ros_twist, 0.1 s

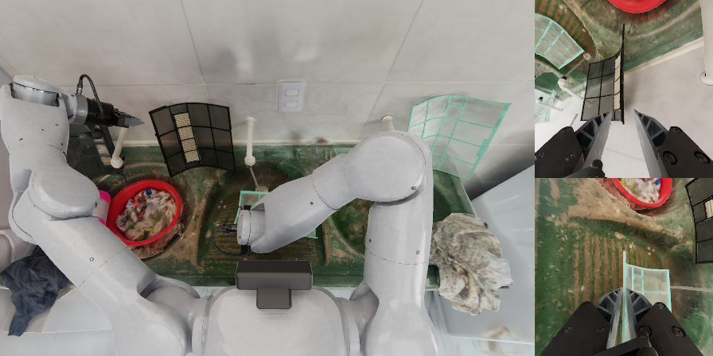R 261 103 97, 29 28 -92, 96 -5 29, 4. L 556 424 292, 43 -53 -73, 59 78 -22, 31. Camera 4 2 889, 49 3 -87, 1 -100 -2

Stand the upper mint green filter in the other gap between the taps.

right_twist: {linear: {x: 0.013, y: -0.062, z: 0.094}, angular: {x: -0.51, y: 0.20, z: 0.27}}
right_gripper: {position: 0.000}
left_twist: {linear: {x: 0.000, y: 0.000, z: 0.000}, angular: {x: 0.00, y: 0.00, z: 0.00}}
left_gripper: {position: 0.032}
